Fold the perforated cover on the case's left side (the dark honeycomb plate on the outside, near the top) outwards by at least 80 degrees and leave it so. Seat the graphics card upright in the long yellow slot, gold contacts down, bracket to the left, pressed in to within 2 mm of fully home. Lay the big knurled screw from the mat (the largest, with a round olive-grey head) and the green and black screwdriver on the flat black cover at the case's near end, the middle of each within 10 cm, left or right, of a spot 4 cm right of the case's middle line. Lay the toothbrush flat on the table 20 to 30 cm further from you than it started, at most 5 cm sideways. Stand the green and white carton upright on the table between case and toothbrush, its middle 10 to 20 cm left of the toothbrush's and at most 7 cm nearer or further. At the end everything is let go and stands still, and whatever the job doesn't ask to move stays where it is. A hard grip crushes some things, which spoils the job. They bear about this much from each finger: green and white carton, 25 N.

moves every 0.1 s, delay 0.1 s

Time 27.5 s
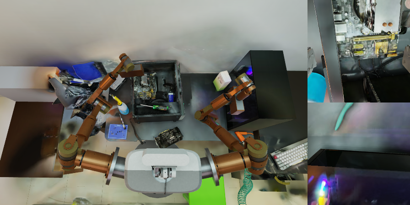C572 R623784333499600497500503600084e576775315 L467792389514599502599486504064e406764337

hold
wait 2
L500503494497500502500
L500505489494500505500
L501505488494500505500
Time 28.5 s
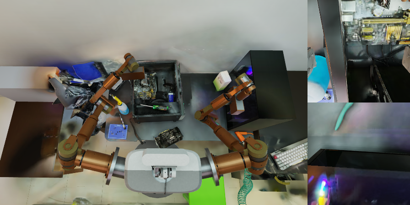C572 R623784333499600497500503600084e576775315 L466795382504599489600497505064e411763338

L502507489
L503508491
L503509492
L502509495
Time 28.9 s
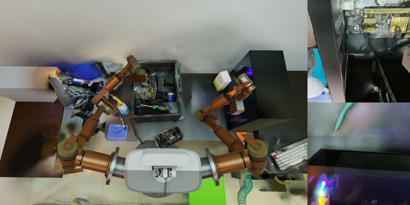C572 R623784333499600497500503600084e576775315 L467798377501599486600500505064e413765337

L501509499e495500500
L497504500e492498502
L493500500
L491499499
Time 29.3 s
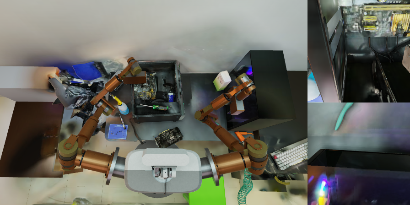C572 R623784333499600497500503600084e576775315 L468801376501599486600499505064e411766336

L491500499
L491501499
L491502500
L491504500
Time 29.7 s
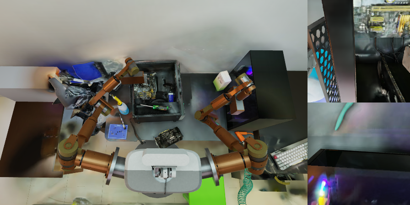C572 R623784333499600497500503600084e576775315 L464801376501599486600500505064e408767335

L491505499
L496500500
L501494500
L505495500
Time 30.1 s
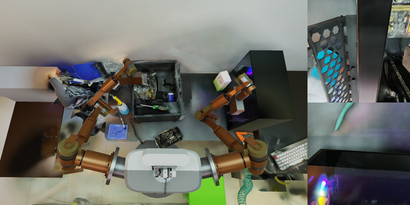C572 R623784333499600497500503600084e576775315 L461802376501599486600500505064e406768335

L508500501
L505506500
L500509500
L498510500
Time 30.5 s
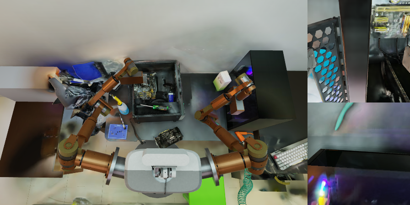C572 R623784333499600497500503600084e576775315 L462802376501599486600500505064e407767335

L498511500
L499506500
L499505500
L498507500
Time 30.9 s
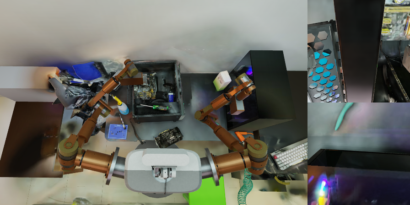C572 R623784333499600497500503600084e576775315 L462805376501599486600500505064e406769334

L498506500
L499498500
L500490500
L501488500
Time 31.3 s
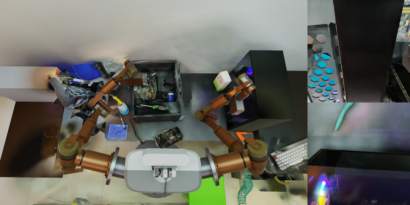C572 R623784333499600497500503600084e576775315 L462807376501599486600500505064e406769333

L501488500
L500488500
L500487500
L500493501
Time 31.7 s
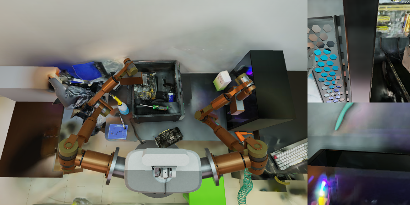C572 R623784333499600497500503600084e576775315 L462802376501599486600500505064e407768335

L500498501
hold
hold
L496496503500500499500e500501499
L485487511502501496500e499505497
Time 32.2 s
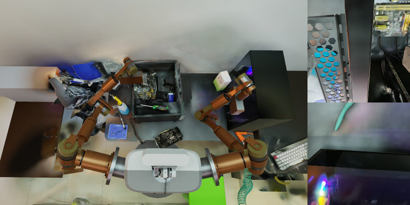C572 R623784333499600497500503600084e576775315 L462800376501599486600500505064e407767335

L471479518505501492500e497510493
L461477519505500491500e497512492
L460484514503498493500e499511492
L472491508502498496500e499508494
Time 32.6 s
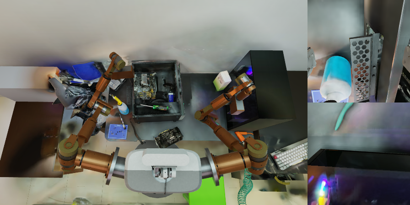C572 R623784333499600497500503600084e576775315 L448791384512599492599489504064e405770333

L489497502e499503498
hold
hold
hold
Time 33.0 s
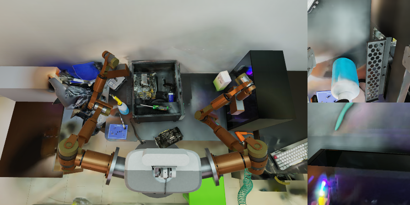C572 R623784333499600497500503600084e576776315 L443790385514599493599486505064e405772332

hold
R502500507500494499500e501500500
R505501523499479495500e505502501
R507502542498463492500e509504501
R505504553496453490500e512504503
R500508552494453490500e512505502
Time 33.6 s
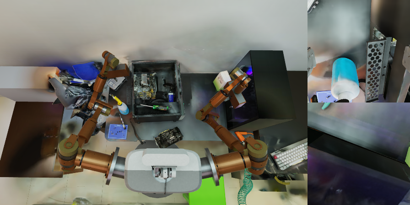C572 R625784343506600496470505595084e578776315 L443790385514599493599486505064e405772332

R496510544494460492500e510504501
R497508527495475496500e507502501
R499503509498491499500e503501501
hold
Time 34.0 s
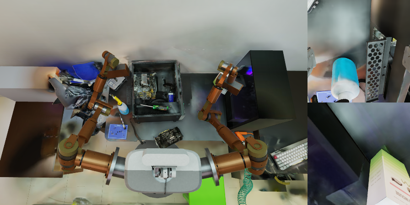C572 R625787361520598496423518562084e582778316 L443790385514599493599486505064e405772332

hold
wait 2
R501500505500497499500e502499502
R503500518499488499500e508498506
R504501533497477498500e515495512
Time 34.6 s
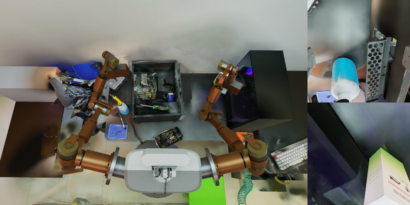C572 R625787362521598496422519560084e583778316 L443790385514599493599486505064e405772332

R505502544496469497500e520493516
R506504549495464498500e524492518
R507507548493463498500e526490518
R507509543492466498500e526490517
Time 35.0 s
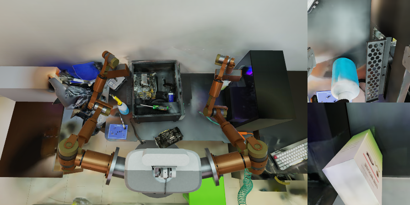C572 R628789382524597501404524510084e592775322 L443790385514599493599486505064e405772332

R507510535493471499500e523491515
R507508526495478500500e518492511
R505505515497487500500e511495507
R502502505499496500500e504498503
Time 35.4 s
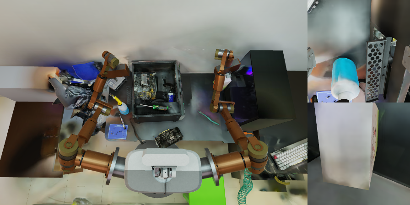C572 R631793396525597502408524470084e601772328 L443790385514599493599486505064e405772332

hold
hold
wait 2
R500503504499501500500
R501506509499502501500
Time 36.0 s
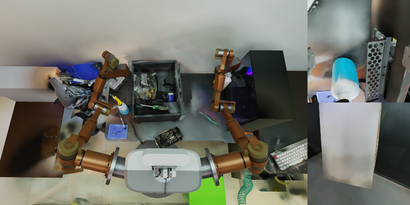C572 R631794397525597501408524468084e602771328 L443790385514599493599486505064e405772332

R501507510500503501500
R501507509e486492504
R501507509500502500500e484491504
R500507509500503501500
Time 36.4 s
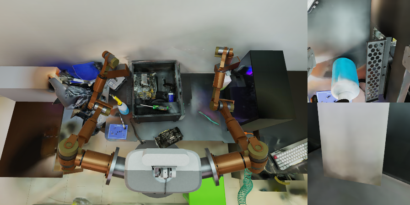C572 R632796401525597500407524471084e600768330 L443790385514599493599486505064e405772332

R501510506
R501512502
R500513501
R501512500e494501498
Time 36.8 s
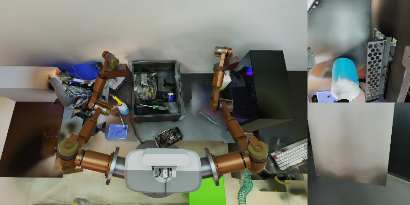C572 R632800403524597500407523473084e598767331 L443790385514599493599486505064e405772332

R500509500e493499499
R499508500
R500509500
R500509500
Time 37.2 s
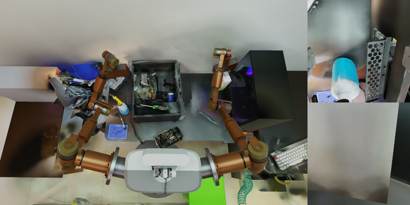C572 R632805403524597500406523473084e597768330 L443790385514599493599486505064e405772332

R500506500
R499502499499500502495
R497500499499500503495
R497500499499500503494
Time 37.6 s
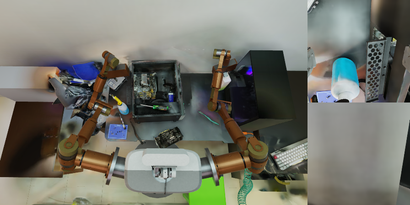C572 R632807403523597500406522473081e597769329 L443790385514599493599486505064e405772332

R497499499499500503494
R497499499499500503494
R497500499499500503494e495494503
R497500499499500503494e495494503
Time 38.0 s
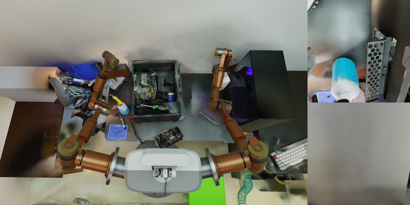C572 R630807403518598498405517473074e597768330 L443790385514599493599486505064e405772332

R496499499499500504494
R498499499499500502494
R500500500500500500494
R500500500500500500494
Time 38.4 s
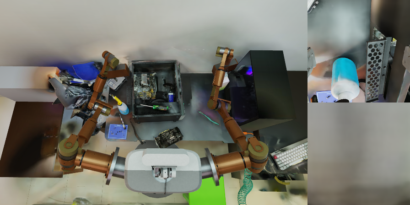C572 R629806402514599497405512473064e596766331 L443790385514599493599486505064e405772332

R500500500500500500494
R500500500500500500494
R500500500500500500494
R500500500500500500494
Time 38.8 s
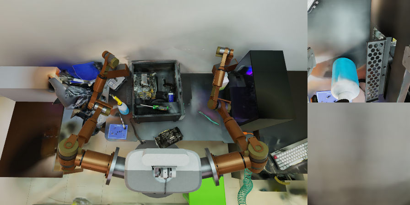C572 R629806402514599497405512473057e596766331 L443790385514599493599486505064e405772332

R500500500500500500495
hold
R500500500500500500507
hold
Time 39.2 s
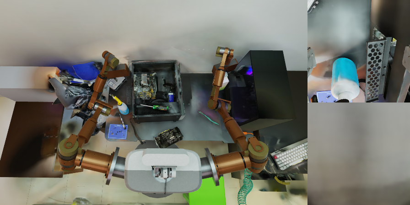C572 R629806402514599497405512473057e596766331 L443790385514599493599486505064e405772332

hold
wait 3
R498496499
R496491499
R495489499
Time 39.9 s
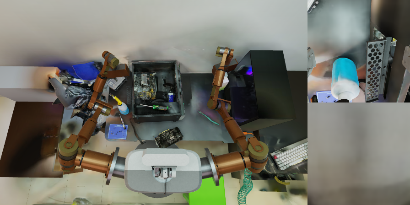C572 R629806402514599497404512473057e596766331 L443790385514599493599486505064e405772332

R495489499
R497494499
hold
hold
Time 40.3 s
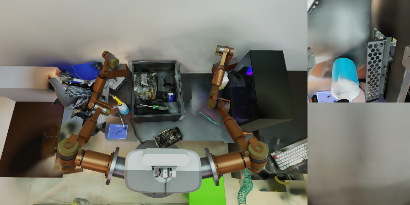C572 R627802402513599497404512473057e594765332 L443790385514599493599486505064e405772332

hold
R481498500e492500499
R439493497499501500500e476499494
R410489491498501499500e464498491
R427490489e470498491
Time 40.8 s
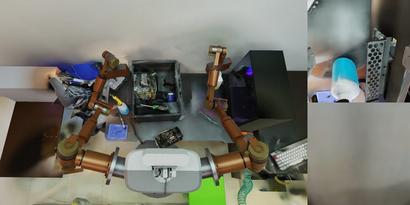C572 R610800401514599496404512475057e589764330 L443790385514599493599486505064e405772332

R468496494e487500495
R495499499
hold
hold
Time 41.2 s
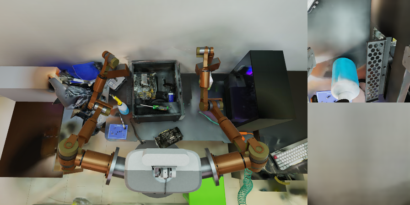C572 R597798399515599495404513473057e582764329 L443790385514599493599486505064e405772332

hold
hold
R485503500500502502500e494498499
R453510500500506507500e480495495
R428514497499508511500e470492491
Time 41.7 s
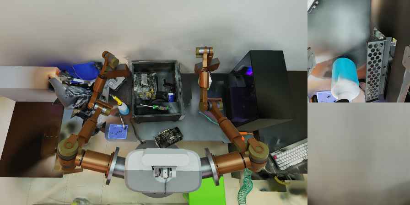C572 R592800399512599495403510477057e580764328 L443790385514599493599486505064e405772332

R440510495499506509500e476494492
R474504497499502504500e490498496
R495501499
hold
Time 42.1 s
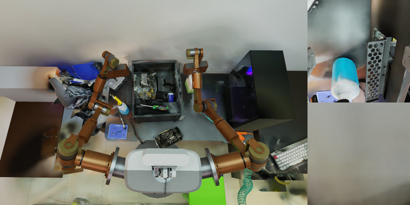C572 R572803398501600493401500484057e572762326 L443790385514599493599486505064e405772332

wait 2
R500504500
R500509500
R500510500
R500510499e493501495
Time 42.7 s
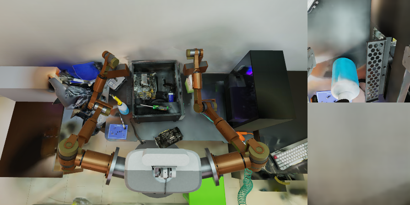C572 R573805398501600493401500484057e572762326 L443790385514599493599486505064e405772332

R499506500500500500520e493499496
R499502500500501500520
R500500500500500500505
hold
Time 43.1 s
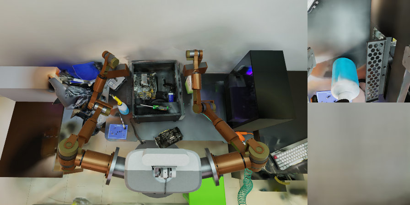C572 R573807398502600493401500484077e571762324 L443790385514599493599486505064e405772332

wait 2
R500494499503500501500
R500489498505500501500
R500489497504500501500
R501488497505500501500
